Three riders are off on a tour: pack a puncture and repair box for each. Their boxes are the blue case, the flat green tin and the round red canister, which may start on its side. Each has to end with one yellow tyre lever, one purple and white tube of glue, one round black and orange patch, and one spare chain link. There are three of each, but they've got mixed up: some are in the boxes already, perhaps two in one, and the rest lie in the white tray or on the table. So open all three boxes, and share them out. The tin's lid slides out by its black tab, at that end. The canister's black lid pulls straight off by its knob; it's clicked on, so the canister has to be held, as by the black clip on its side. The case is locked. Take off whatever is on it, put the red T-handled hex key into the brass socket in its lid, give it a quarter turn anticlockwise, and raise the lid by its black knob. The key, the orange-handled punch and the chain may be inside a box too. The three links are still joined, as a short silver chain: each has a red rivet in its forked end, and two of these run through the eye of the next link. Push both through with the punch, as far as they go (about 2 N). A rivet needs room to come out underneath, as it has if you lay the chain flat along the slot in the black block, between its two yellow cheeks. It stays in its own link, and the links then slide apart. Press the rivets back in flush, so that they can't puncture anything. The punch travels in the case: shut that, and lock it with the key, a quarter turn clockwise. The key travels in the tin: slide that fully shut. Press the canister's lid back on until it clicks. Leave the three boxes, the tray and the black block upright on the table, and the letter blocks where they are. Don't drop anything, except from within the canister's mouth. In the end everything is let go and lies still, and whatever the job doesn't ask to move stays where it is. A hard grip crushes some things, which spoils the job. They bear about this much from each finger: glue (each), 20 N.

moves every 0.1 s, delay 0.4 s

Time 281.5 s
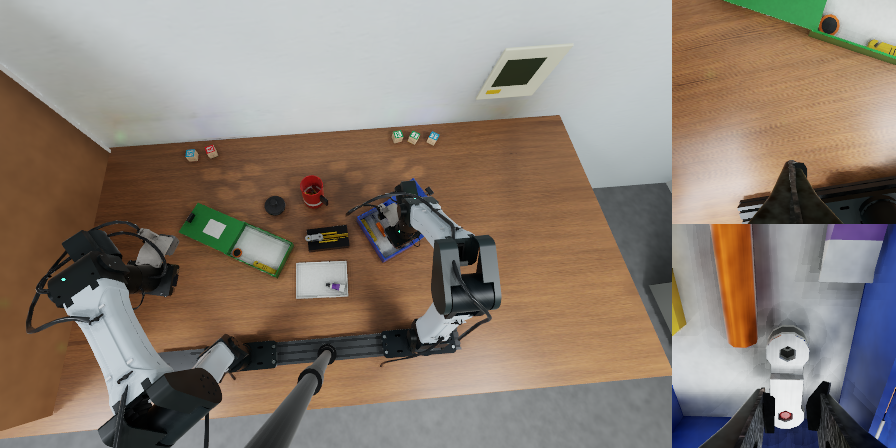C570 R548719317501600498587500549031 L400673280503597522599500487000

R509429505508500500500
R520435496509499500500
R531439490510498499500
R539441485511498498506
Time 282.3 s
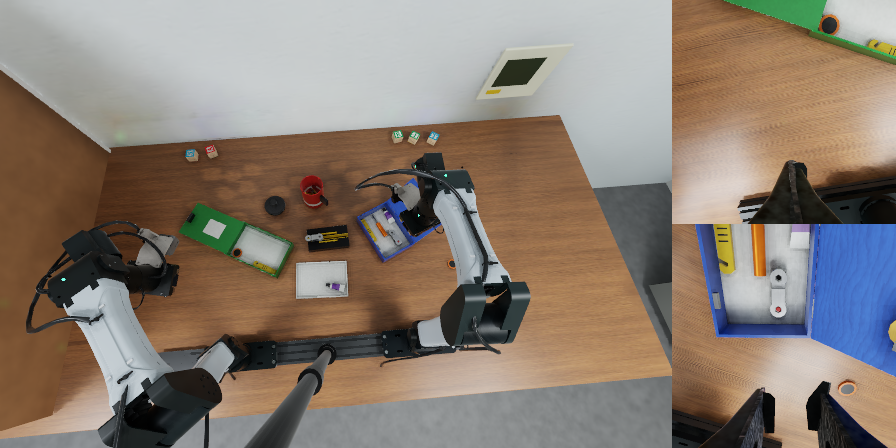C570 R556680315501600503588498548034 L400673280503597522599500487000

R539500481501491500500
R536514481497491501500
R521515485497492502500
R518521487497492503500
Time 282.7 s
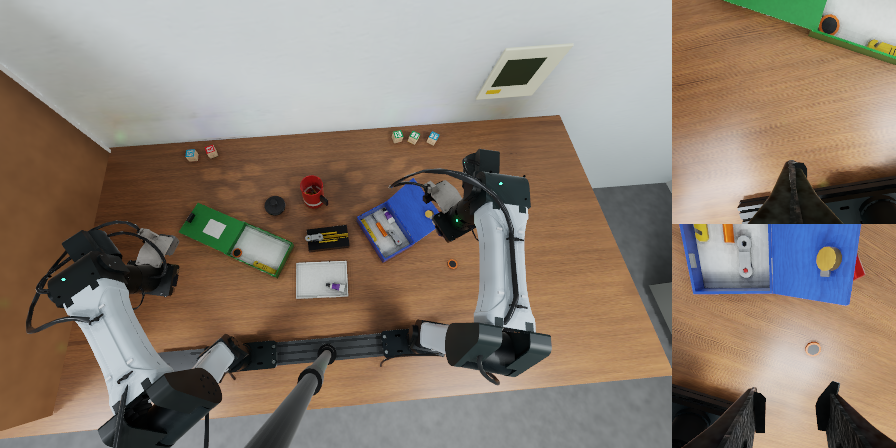C570 R571666308504599510588492548043 L400673280503597522599500487000

R519528487496493503500
R524535483494495504500
R517528486494495504500
R512534489495495504505
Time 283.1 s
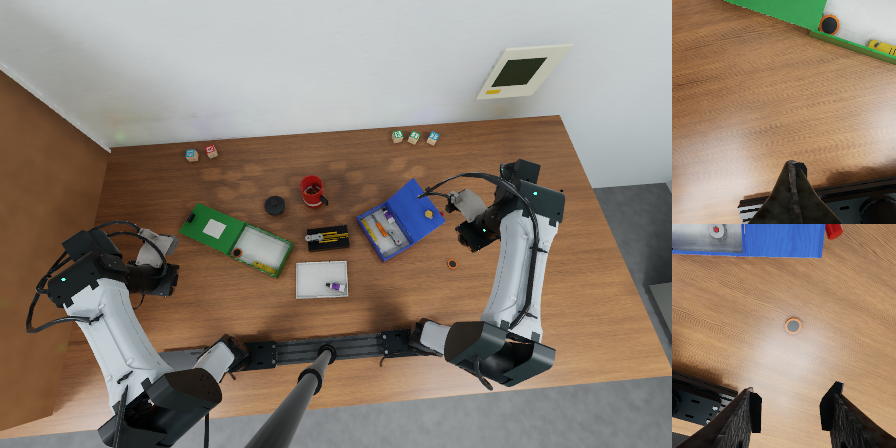C570 R581669303505600508585492552044 L400673280503597522599500487000

R510540491496496503505
R510548488495497504500
R506536488495498504500
R502537490496498504500
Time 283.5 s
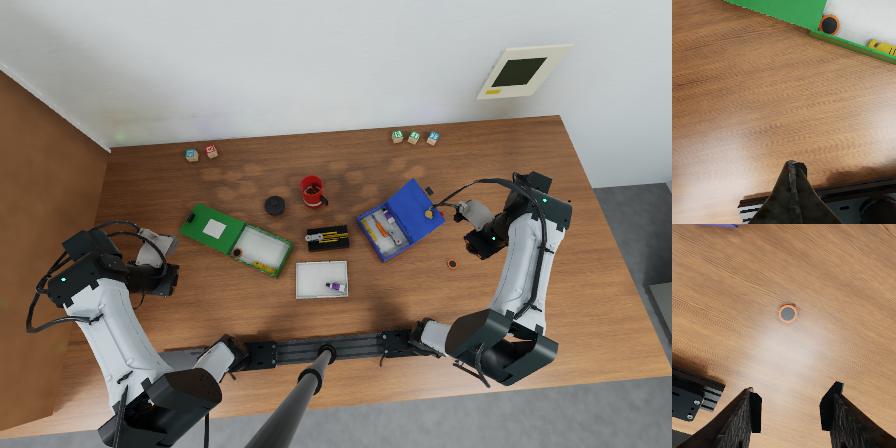C570 R588676301504600504583495555047 L400673280503597522599500487000

R501541493498498502500
R499549492497499503500
R497539490496500504500
R497537490497500504500
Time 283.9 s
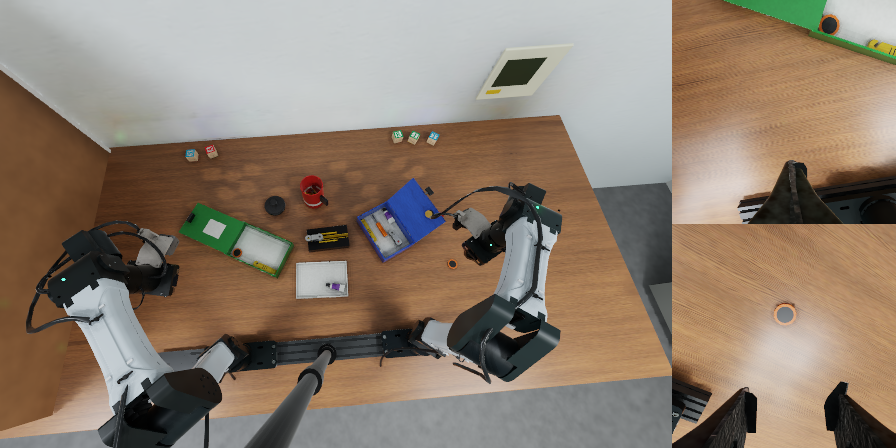C570 R591687300503600502582496557049 L400673280503597522599500487000

R498537492498500503500
R497539490497500503500
R496536488497500503500
R497529489497500503500
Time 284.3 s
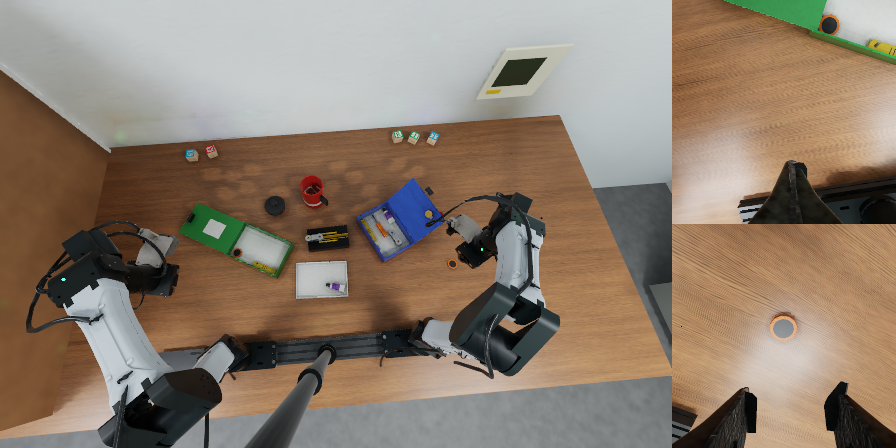C570 R592699300503600502582496557049 L400673280503597522599500487000

R497524490497500503500
R497522491498500503500
R497520491498500503500
R497518490498500503500
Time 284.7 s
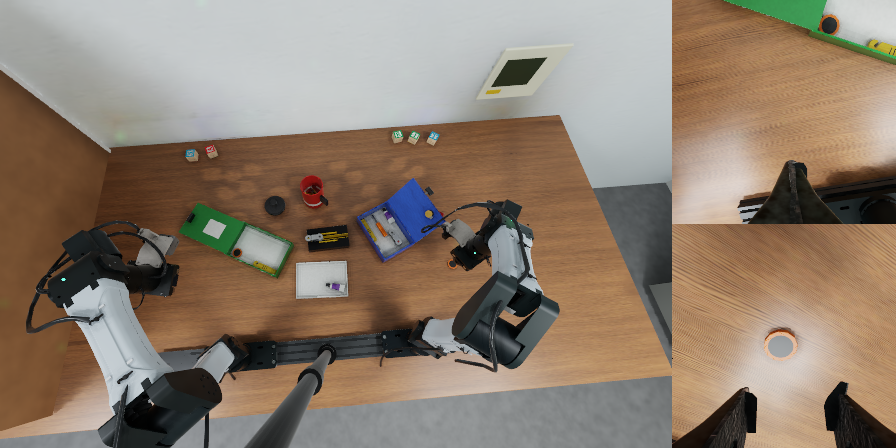C570 R591708300503600502582497558049 L400673280503597522599500487000

R497518490498500503500
R497518490498500503500
R497518490497501503500
R497515490497501503500
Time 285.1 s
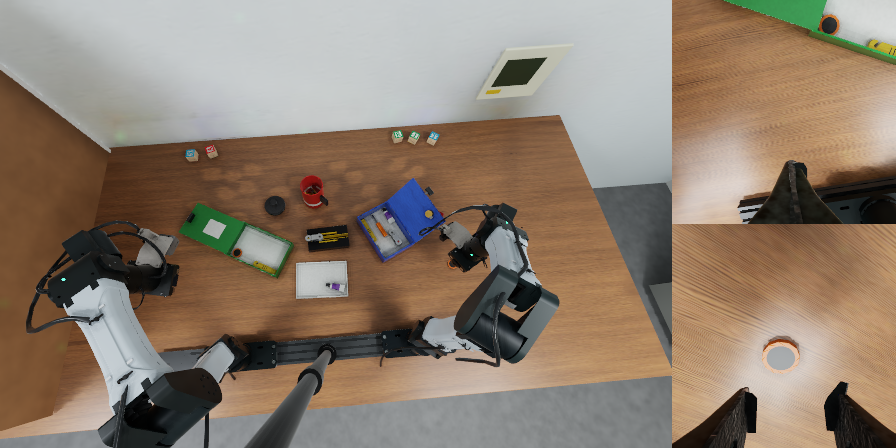C570 R592712300503600502582497558049 L400673280503597522599500487000

R497512489498501503500
R497509490
R497509490
R497508491
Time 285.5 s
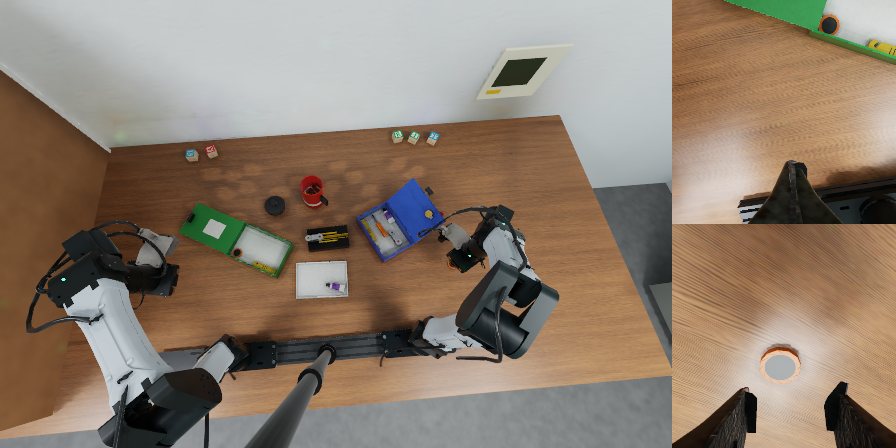C570 R592715300502600501582497558049 L400673280503597522599500487000

R497508491
R497506493
R498504497
R498502499
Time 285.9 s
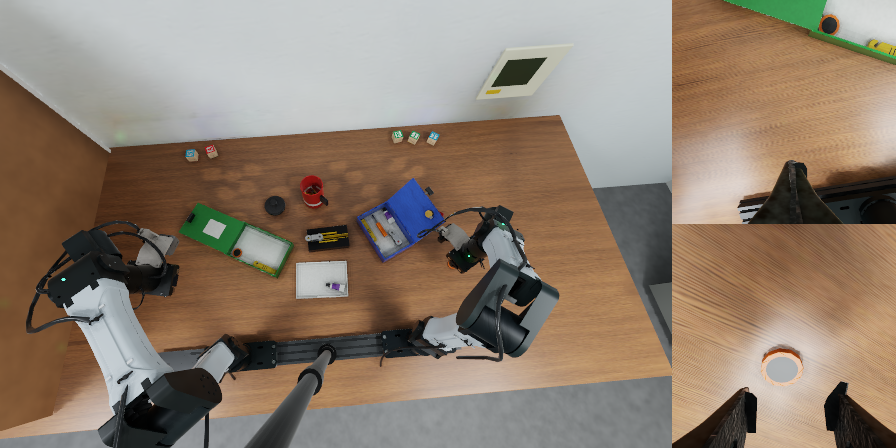C570 R592716299502600501582498557049 L400673280503597522599500487000

R498501500
hold
hold
hold
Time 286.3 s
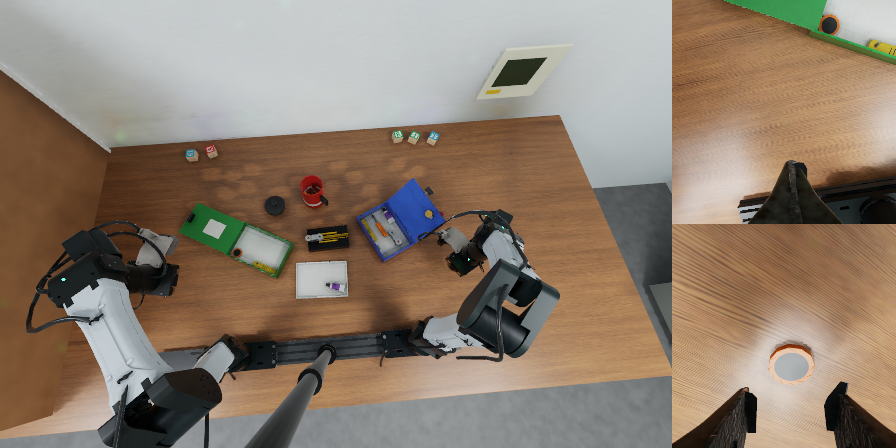C570 R591717297501600500582499557049 L400673280503597522599500487000

hold
hold
R500505500
R499509501
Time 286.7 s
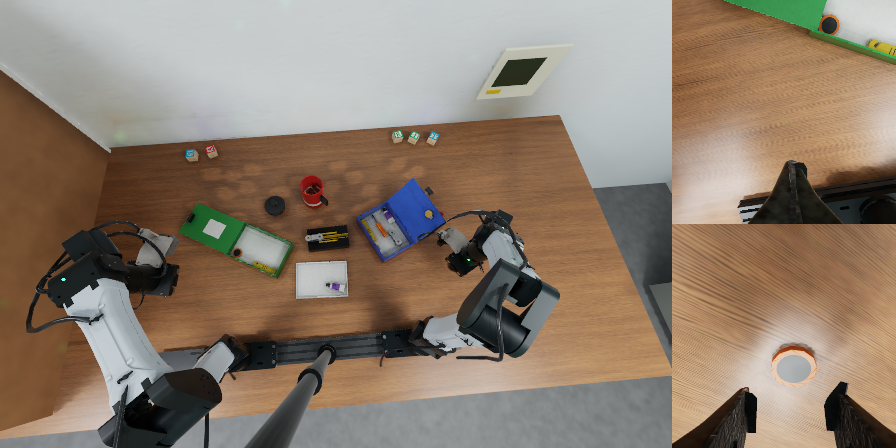C570 R591717297500600500582500557049 L400673280503597522599500487000

R498511500
R497510499
R497507500
R498506502
R499506504
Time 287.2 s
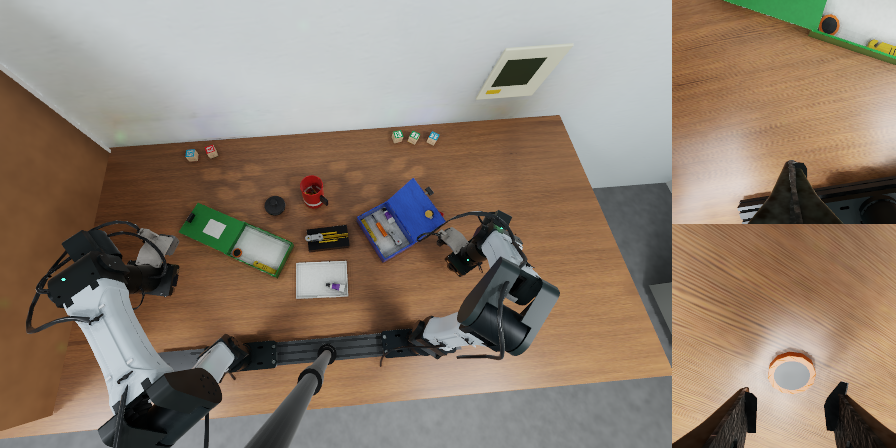C570 R591720298500600500582500557049 L400673280503597522599500487000

R500507505
R499504504
R499502503
R499500503
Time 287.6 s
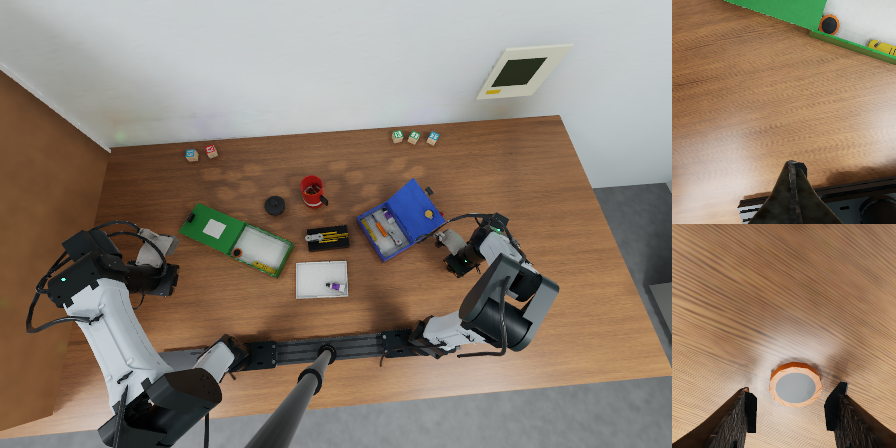C570 R591722297500600500582500557049 L400673280503597522599500487000

R499500503
R499500503500499499495
R499500503500499499495
R498500502500499500493
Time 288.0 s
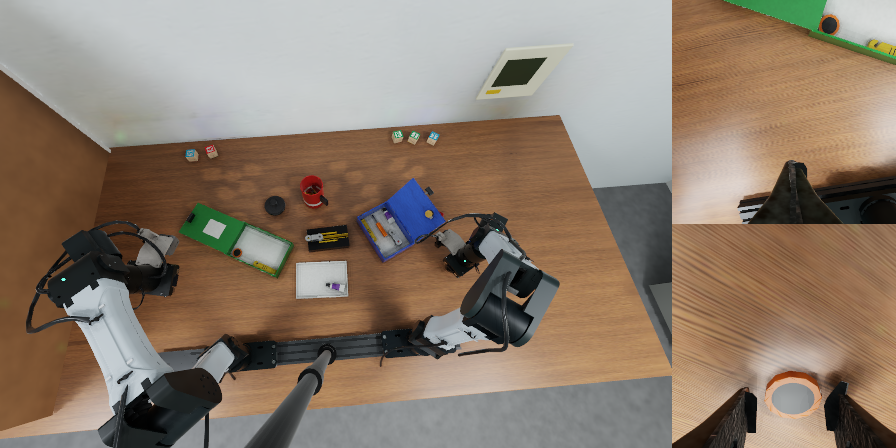C570 R591723298500600500582500557049 L400673280503597522599500487000

R499500501500500500493
R499500501500500500493
R499500501500500500493
R499499501500500500493
R499500501500500500493
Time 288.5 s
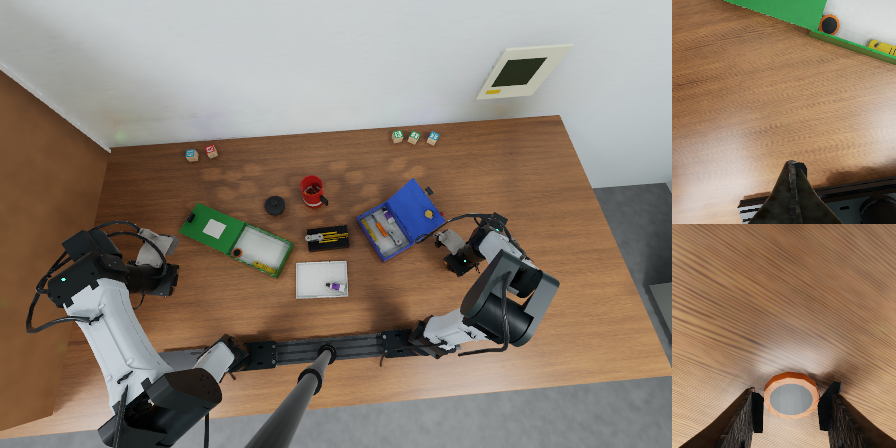C570 R591723298500600500582500557039 L400673280503597522599500487000

R499500501500500500493
R500500501500500500493
R500500501500500500495
R500499501500500500495
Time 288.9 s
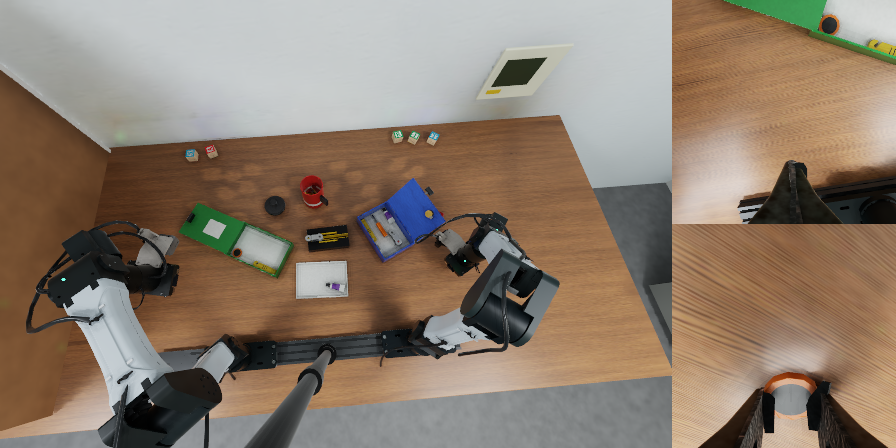C570 R591723298500600500582500557030 L400673280503597522599500487000

R500499501500500500506
hold
hold
hold
